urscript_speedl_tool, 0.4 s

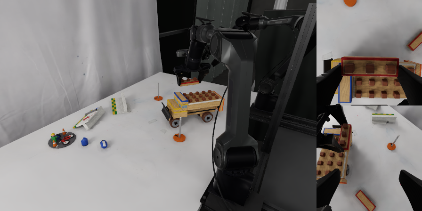R 247 244 937, -69 70 -18, -28 -2 96, 100. L 141 309 821, -6 96 29, 96 -2 29, 95. Camera 497, 0 47 88, 100 0 0

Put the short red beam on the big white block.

speedl(in_tool([0.000, 0.000, 0.000, 0.00, 0.00, 0.00]), a=5) # right
rq_move(0) # right
speedl(in_tool([-0.074, 0.063, -0.016, 0.00, -0.08, 0.07]), a=5) # left
rq_move(116) # left
